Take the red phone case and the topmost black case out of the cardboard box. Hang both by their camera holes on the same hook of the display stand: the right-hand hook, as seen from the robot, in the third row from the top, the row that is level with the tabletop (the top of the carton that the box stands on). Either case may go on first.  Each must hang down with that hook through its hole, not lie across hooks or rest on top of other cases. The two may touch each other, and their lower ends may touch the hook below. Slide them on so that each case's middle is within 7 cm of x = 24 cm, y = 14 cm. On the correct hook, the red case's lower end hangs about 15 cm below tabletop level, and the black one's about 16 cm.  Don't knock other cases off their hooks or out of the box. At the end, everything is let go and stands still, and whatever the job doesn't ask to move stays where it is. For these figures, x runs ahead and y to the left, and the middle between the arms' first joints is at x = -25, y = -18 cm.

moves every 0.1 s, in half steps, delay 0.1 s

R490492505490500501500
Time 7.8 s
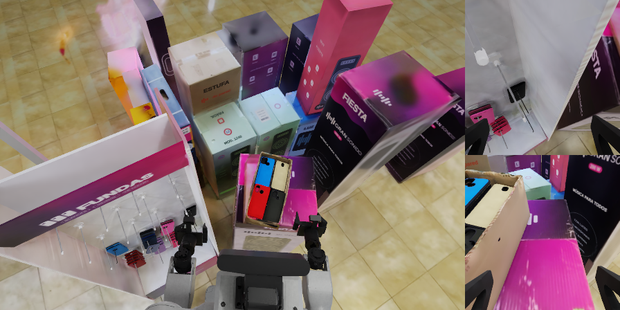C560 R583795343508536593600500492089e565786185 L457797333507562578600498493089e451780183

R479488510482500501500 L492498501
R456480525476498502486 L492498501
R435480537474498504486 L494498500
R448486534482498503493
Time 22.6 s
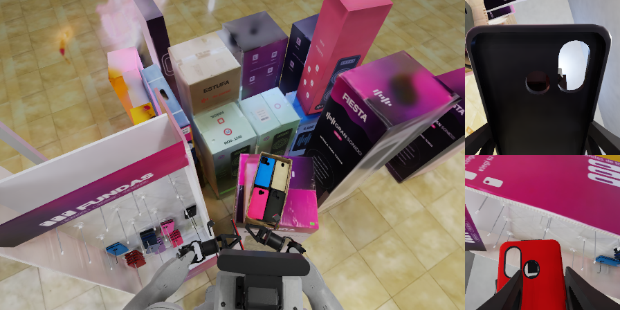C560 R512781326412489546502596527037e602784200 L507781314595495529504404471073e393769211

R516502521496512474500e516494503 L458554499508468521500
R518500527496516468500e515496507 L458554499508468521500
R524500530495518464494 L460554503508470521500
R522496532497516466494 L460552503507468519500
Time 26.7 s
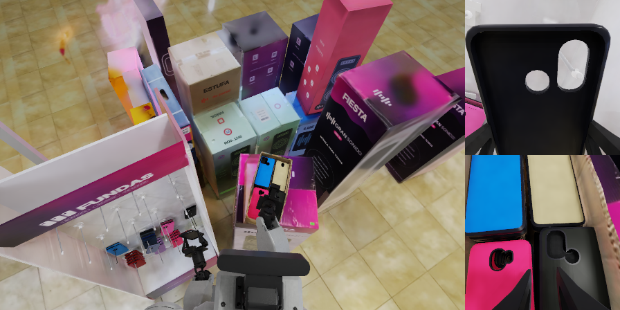C560 R545802365523570567594503466022e552795226 L447847334467505594590471533073e452785193

L515514515
L516514523500496500500
L512508527
L499502534
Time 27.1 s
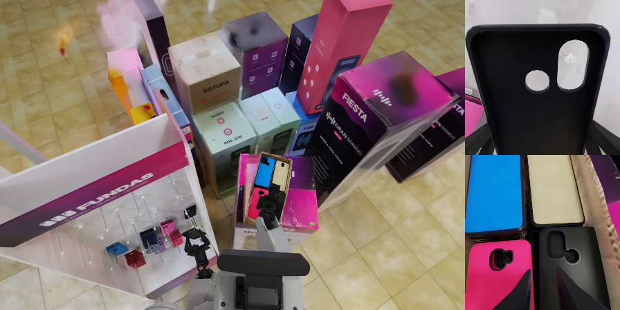C560 R545802365523570567594503466022e552795226 L449850337466506594590472534073e454786196

L487498537
L479498542
L477498546
L472498552
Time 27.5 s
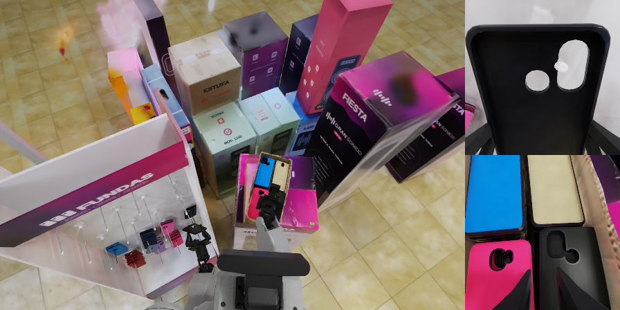C560 R545802365523570567594503466022e552795226 L450850342466505594590471534073e455788200

L468496557
L470498556
L476500548
L483502535
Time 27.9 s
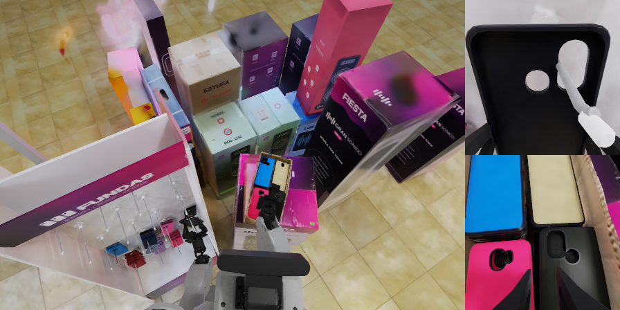C560 R545802365523570567594503466022e552795226 L444850353466505594590472534073e452791209

L486506527
L486508521
L485508519
L487506517e507504518
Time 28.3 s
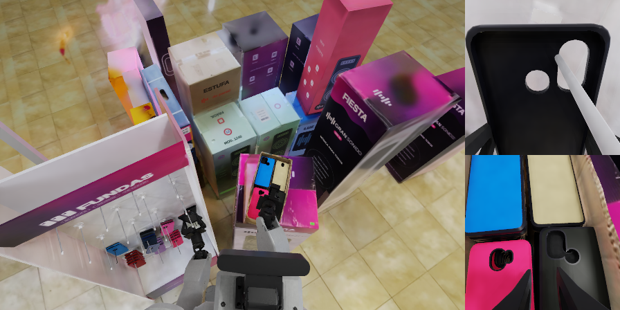C560 R545802365523570567594503466022e552795226 L443852358466505594590472534073e452793214

L491504515e509504513
L491504513
L497504512
L497504514
